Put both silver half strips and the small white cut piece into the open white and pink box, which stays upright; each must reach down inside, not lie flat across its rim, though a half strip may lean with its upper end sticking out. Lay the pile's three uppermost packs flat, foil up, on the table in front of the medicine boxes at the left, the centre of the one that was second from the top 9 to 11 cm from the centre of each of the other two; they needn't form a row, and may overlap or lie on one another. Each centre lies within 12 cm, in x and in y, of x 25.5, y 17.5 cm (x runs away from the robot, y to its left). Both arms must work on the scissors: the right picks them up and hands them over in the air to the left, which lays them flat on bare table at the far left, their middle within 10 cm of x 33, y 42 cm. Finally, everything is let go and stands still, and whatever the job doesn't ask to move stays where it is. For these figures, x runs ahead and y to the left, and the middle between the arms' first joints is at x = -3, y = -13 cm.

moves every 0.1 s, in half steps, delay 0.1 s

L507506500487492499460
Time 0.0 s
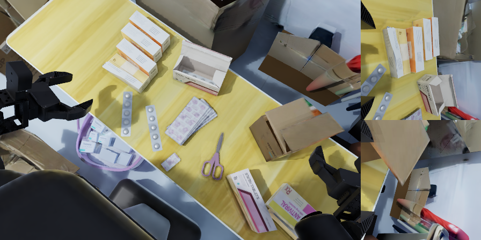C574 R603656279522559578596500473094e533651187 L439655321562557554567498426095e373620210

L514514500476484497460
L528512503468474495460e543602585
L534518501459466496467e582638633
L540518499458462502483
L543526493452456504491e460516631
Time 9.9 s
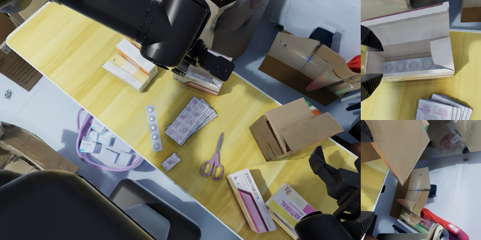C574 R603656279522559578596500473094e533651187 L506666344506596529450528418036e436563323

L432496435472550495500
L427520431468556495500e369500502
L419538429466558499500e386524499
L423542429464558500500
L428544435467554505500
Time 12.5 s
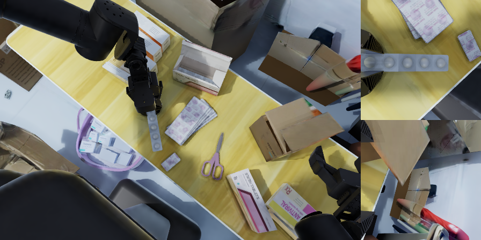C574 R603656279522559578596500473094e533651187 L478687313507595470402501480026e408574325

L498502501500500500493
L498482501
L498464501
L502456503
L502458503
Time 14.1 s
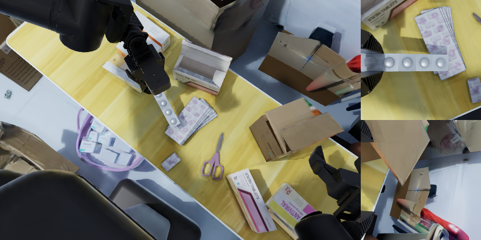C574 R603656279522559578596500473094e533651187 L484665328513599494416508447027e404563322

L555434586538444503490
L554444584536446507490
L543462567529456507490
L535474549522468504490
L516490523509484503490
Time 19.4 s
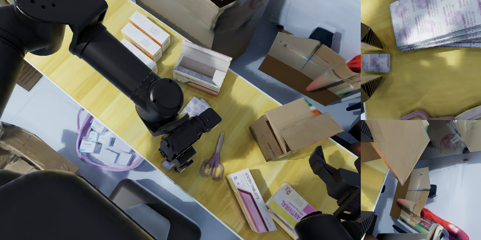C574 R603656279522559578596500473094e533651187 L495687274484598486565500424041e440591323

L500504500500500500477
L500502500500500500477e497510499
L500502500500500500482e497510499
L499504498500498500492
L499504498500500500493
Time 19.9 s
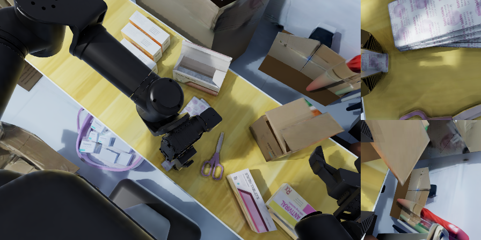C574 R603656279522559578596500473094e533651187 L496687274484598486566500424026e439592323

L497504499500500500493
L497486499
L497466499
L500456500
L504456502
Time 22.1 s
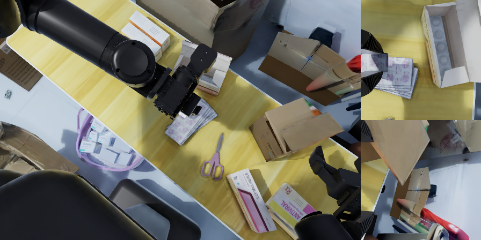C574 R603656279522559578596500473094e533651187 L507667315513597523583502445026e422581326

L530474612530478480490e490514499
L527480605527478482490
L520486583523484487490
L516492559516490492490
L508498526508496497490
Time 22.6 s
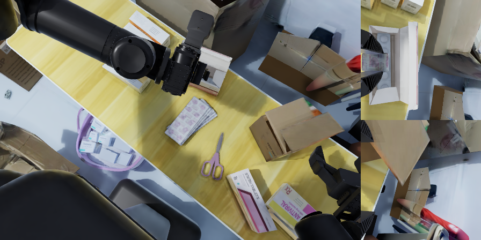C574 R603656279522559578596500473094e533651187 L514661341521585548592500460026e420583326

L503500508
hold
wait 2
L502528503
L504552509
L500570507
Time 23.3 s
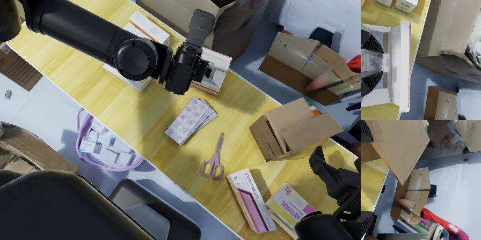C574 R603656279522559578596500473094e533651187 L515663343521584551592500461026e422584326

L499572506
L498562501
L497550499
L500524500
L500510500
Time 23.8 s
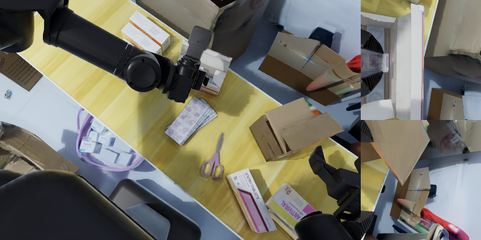C574 R603656279522559578596500473094e533651187 L515678344521584550592501461026e425591325

Le494508499
Le494508499
hold
L497500502
L497500502
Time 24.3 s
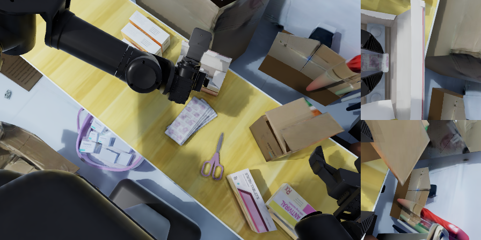C574 R603656279522559578596500473094e533651187 L515678344521584550592500461026e425592325

hold
hold
hold
L500498500499500498514
L499496498499500498512
L498468494500500500509
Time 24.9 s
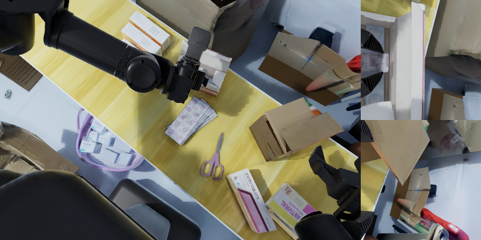C574 R603656279522559578596500473094e533651187 L515678344521584550592500461031e424592325

L497440488
L501432480499528503533
L499444469496556508533
L494464473496568512525
L496482476499572513510e474462501
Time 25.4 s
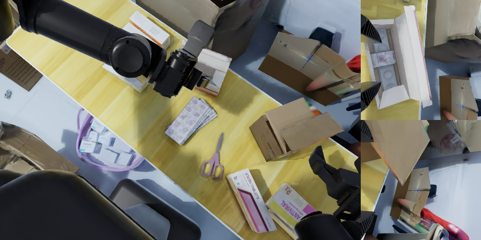C574 R603656279522559578596500473094e533651187 L514667338529586541578503438063e418583326

L494494480497572514500e487474499
L495496482496570512500
L498494482498570511500
L497496481499572513500
L495498479500572514500
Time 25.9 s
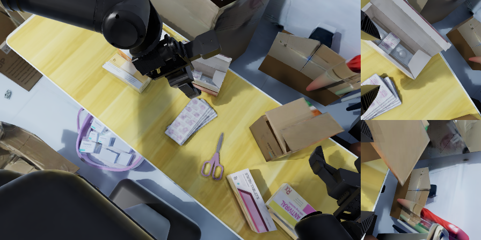C574 R603656279522559578596500473094e533651187 L513667330539591514521506402069e416575326

L494498477502572513500e522488500
L495502475503572512500e517494500
L497504466503572512500
L495506465503574512500
L494504470506574513500
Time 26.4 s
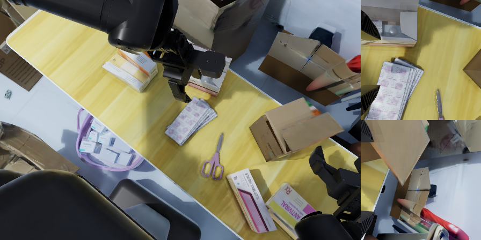C574 R603656279522559578596500473094e533651187 L512667324530595492455507411069e421570326

L491508472509574511500
L491508472510574508500e514498500
L488510475510574508500e513504501
L493512471512572507500
L492512474513572505500
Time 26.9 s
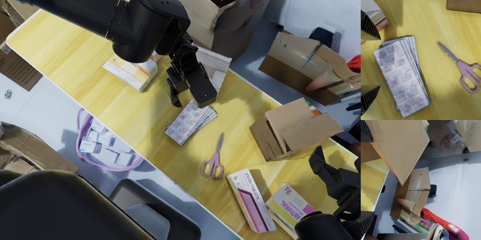C574 R603656279522559578596500473094e533651187 L510669316514598486408508461069e426567325

L493510476515574504500
L493510478515572504500e525504498
L493510476515572504500e525508498
L497510473512570504500
L495510475512570504500
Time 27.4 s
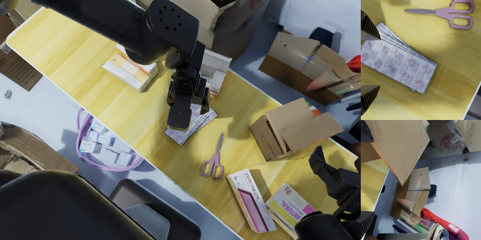C574 R603656279522559578596500473094e533651187 L508672309504600494404505527069e433567324

L494508484511556502500
L497504488508542502500
L499502496506522501500
Le501508502
Le497510502
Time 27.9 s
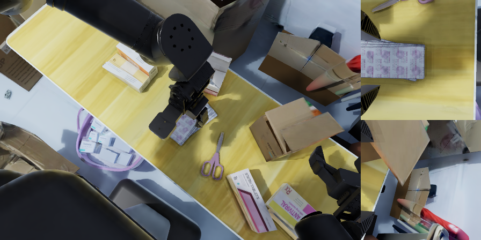C574 R603656279522559578596500473094e533651187 L507674305501600500421501561069e440566323

hold
hold
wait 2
L500518500
L500538500500498500500
L499550498
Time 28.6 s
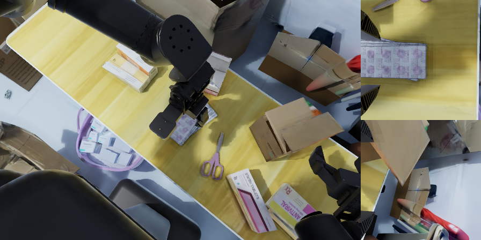C574 R603656279522559578596500473094e533651187 L508676306501600500421501561069e439568323

L499548498
L499534498
L498520497
L501510497
L501508497
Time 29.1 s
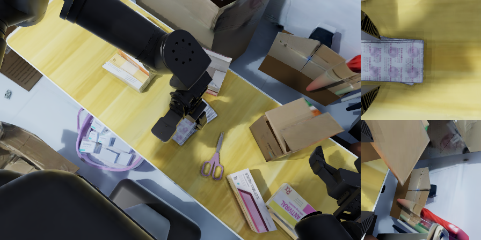C574 R603656279522559578596500473094e533651187 L507684306501600500420501560069e442572323

L502504499500500500482e498510501
L500502500500500500482
L502500499498498501486
L498502501500500500494
L499502498500500500494
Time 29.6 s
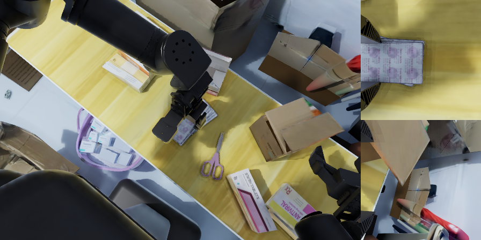C574 R603656279522559578596500473094e533651187 L508684306501600500420501560058e441574323

L498502497500500500494
L498482497498500501504
L498464497
L503454501
L503456501
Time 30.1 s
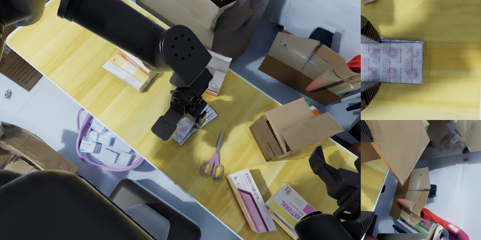C574 R603656279522559578596500473094e533651187 L507680306500600499420500560058e440572324

L502474499
L502490499
hold
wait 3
L482500498500484500500
L464500497500468500500
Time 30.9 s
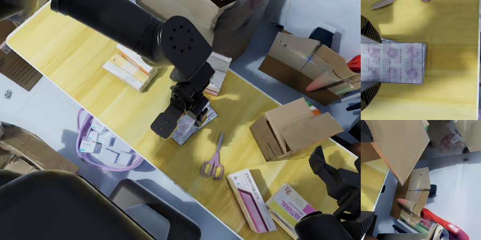C574 R603656279522559578596500473094e533651187 L507676306501600500419501558058e437569324

L442502496500448500500
L432502495500436500500
L421504493498430501500
L420506491498430501500e410534503
L421510490498430501500e414544498
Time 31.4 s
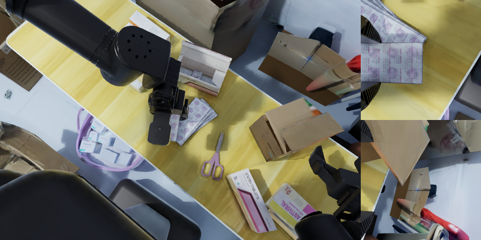C574 R603656279522559578596500473094e533651187 L492676307501600501400501508058e420571326

L423512486497430499500
L425514488497428499500
L423516489498428501500
L426520490500430500500
L428520490499432498500
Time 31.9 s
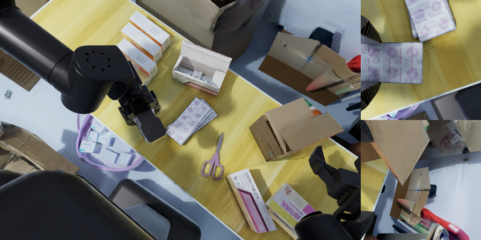C574 R603656279522559578596500473094e533651187 L472680307500600501417501445058e403582324

L447534490497452499500
L469548494497470499500
L485542496498486501500
L492530498
L500514500
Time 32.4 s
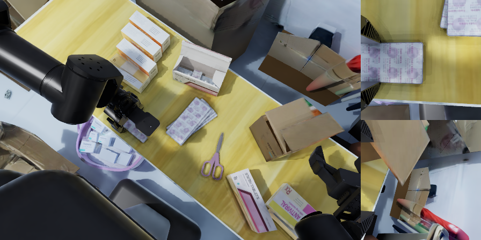C574 R603656279522559578596500473094e533651187 L463688305500600500438500422058e395593320

L502506499
hold
hold
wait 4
L501498502500500500514
L501498502500500500513
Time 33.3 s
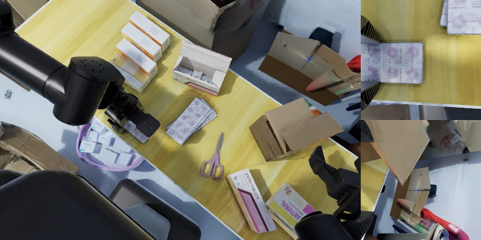C574 R603656279522559578596500473094e533651187 L463689305500600500438500422059e395594320

L508472502500492500511
L517446500500484500500
L551446497501460497500
L573462497501436497500
L594462504502414499500e625470532
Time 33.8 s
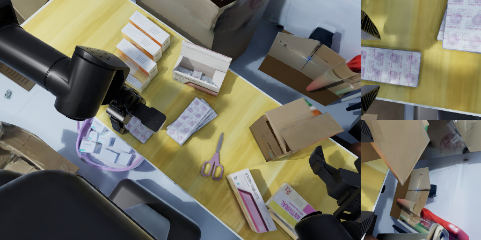C574 R603656279522559578596500473094e533651187 L466684305500600500448500414070e400594321

L618448500500394500500e627452531
L640436497500374500500e626444526
L653428505501356502500e618446522
L660426520503340508500e609456516
L657432537504330514500e600470510
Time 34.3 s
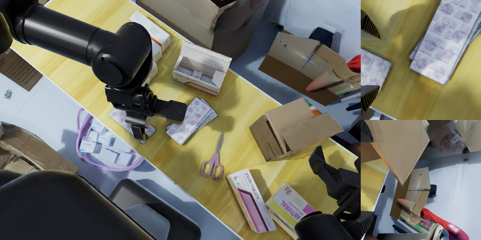C574 R603656279522559578596500473094e533651187 L480683300506600496482497402070e413591324

L642444549505330521500e590484505
L617462552502338528500e581496499
L576480541501374526500e564502498
L547494519500418517500e545506496
L521500503499470506500
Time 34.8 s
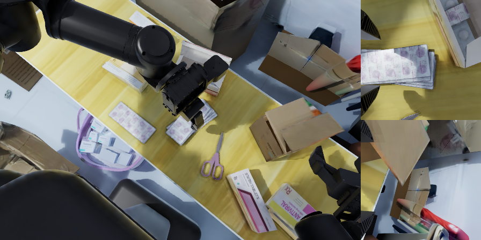C574 R603656279522559578596500473094e533651187 L507674305501600501573500431070e427590325

L503502498
hold
hold
hold
L500520500
L500542500
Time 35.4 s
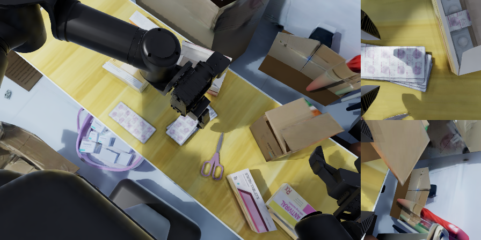C574 R603656279522559578596500473094e533651187 L508675306500600500578501437070e430590325

L497552499
L496548498
L499534498
L499522498
L500510500
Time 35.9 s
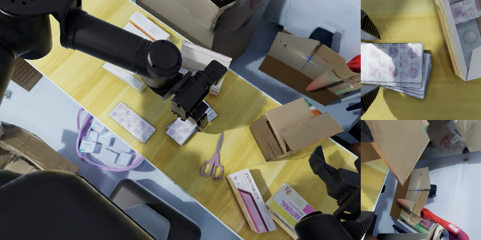C574 R603656279522559578596500473094e533651187 L508684305499600500578501437070e431594324

L500506500
L500504500500500500481
L500504500500500500481
L500502500500500500485
L498502501500500500494e501490502
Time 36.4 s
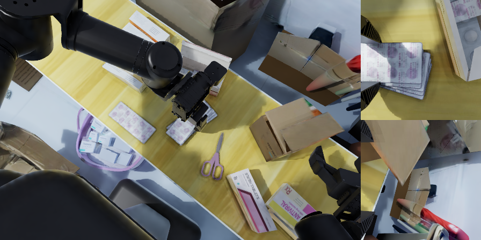C574 R603656279522559578596500473094e533651187 L508685305499600500578500437058e431595324

L498502501500500500494
L498502501502500499494
L497482499500500500504
L497464499
L502454503
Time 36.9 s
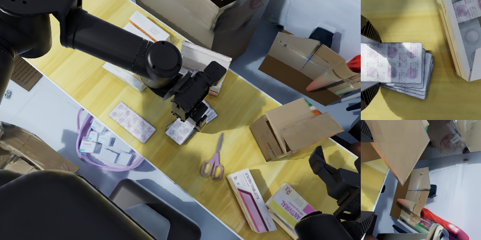C574 R603656279522559578596500473094e533651187 L508684305499600500578500437058e431593324

L504456502
L501474502
L501490502
hold
hold
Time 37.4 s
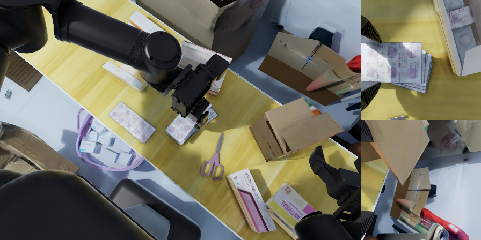C574 R603656279522559578596500473094e533651187 L508677305500600500578500437058e429590325

L474498508502516499500
L451498514502532499500
L421498522500552500500
L401498525500566500500
L389500532501570502500
L389500529501572502500
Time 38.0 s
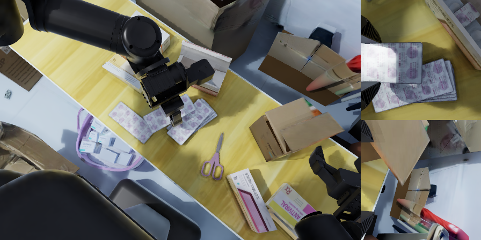C574 R603656279522559578596500473094e533651187 L491677309500600500545500410058e419586326

L391502528500572500500
L394502525500572500500e417522484
L392506522500572500500
L391510520500574500500
L374512524500584500500e353434447
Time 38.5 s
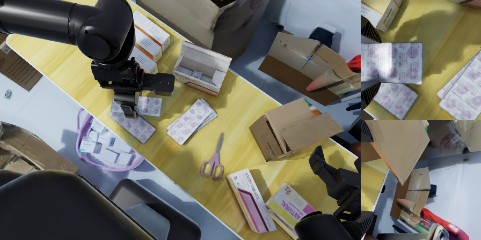C574 R603656279522559578596500473094e533651187 L466679316500600501487501401058e401587323

L369508528500586500500e342430430
L373500508498586504500e347444422
L383516487494580506500e368470425
L394536475492574510500e391494431
L418542468492554510500e429506451
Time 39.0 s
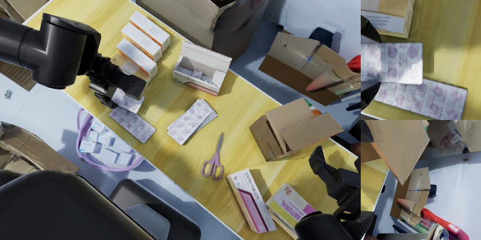C574 R603656279522559578596500473094e533651187 L452683325504600504453505412058e383580316

L444540470494532509500e466508475
L476522482496508505500
hold
hold
hold
